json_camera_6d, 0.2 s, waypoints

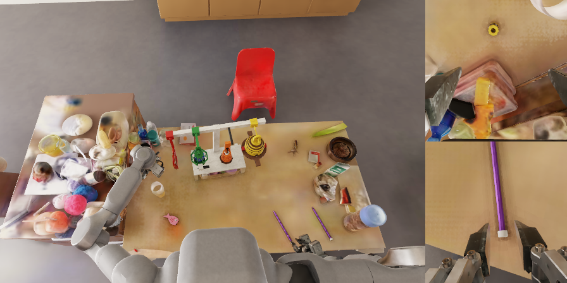R 420 515 1304, -21 0 98, 90 -38 19, 28. L -327 150 1353, -12 27 95, -59 75 -29, 87. Camera 1451, -1 -46 -89
{"right": {"position": [0.420, 0.515, 1.304], "rotation": [-0.377, -0.923, -0.079, 0.903, -0.385, 0.190], "gripper": 0.028}, "left": {"position": [-0.327, 0.150, 1.353], "rotation": [0.796, 0.601, -0.075, -0.594, 0.750, -0.290], "gripper": 0.087}}

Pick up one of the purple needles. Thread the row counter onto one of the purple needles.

{"right": {"position": [0.420, 0.515, 1.304], "rotation": [-0.376, -0.923, -0.078, 0.904, -0.384, 0.189], "gripper": 0.028}, "left": {"position": [-0.326, 0.147, 1.389], "rotation": [0.859, 0.486, -0.163, -0.511, 0.783, -0.354], "gripper": 0.088}}
